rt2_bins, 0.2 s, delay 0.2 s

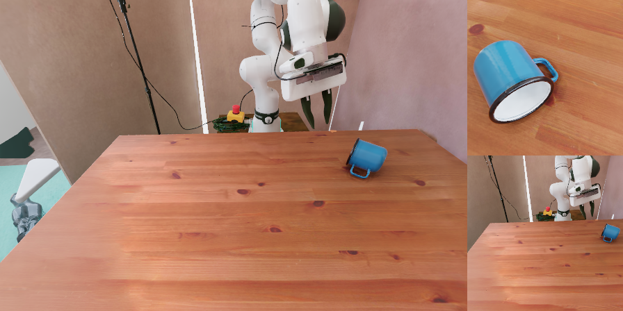R 402 97 117, 23 21 -95, 34 -93 -13, 47. Camera 1008 -178 413, -83 0 -55, 3 100 -4

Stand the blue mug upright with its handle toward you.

0 124 138 126 130 119 138 114
